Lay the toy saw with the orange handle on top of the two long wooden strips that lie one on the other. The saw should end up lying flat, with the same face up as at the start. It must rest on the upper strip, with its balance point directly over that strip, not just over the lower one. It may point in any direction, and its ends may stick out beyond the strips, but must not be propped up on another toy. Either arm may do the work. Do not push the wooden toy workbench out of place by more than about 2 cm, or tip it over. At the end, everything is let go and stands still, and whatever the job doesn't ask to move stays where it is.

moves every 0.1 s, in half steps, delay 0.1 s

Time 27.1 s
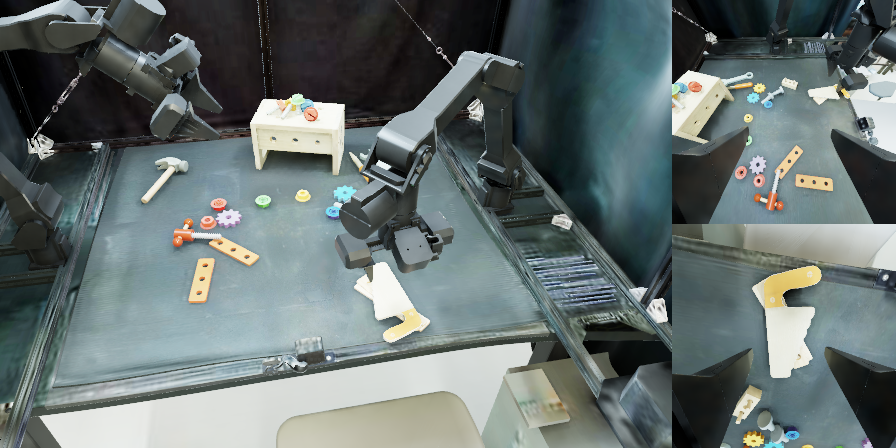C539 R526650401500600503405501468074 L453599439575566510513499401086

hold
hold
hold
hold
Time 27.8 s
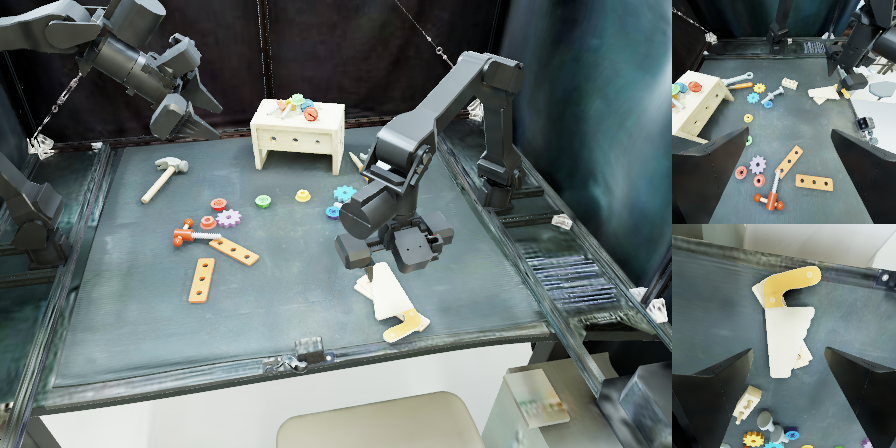C539 R526650401500600503405501468074 L453599439575566510513499401086

done
